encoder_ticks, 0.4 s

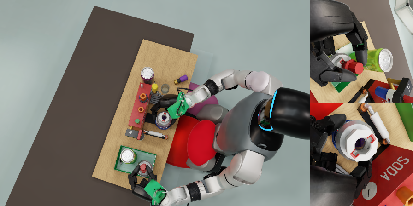R joints -30 -18 53 4 19 43 -26, 297 43 72, -9 71 -70, 99 12 0, 63, tips -1 47 136, -4 122 128, -42 41 60. L joints -5 21 35 10 10 17 -40, 303 255 141, 33 -88 -35, -94 -35 1, 19, tips 5 -72 128, 1 -101 124, -42 -41 59. Camera 259 236 1110, 9 -24 -97, -93 -36 0
1711,1848,2652,2093,2269,2535,1757,63,-1,47,136,-4,122,128,-42,41,60,1986,2289,2450,2165,2167,2240,1593,19,5,-72,128,1,-101,124,-42,-41,59

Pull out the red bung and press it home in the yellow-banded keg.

1711,1848,2652,2093,2269,2535,1757,19,-1,48,135,-4,122,128,-42,41,60,1988,2284,2445,2219,2175,2190,1611,0,5,-72,128,1,-101,125,-42,-41,59
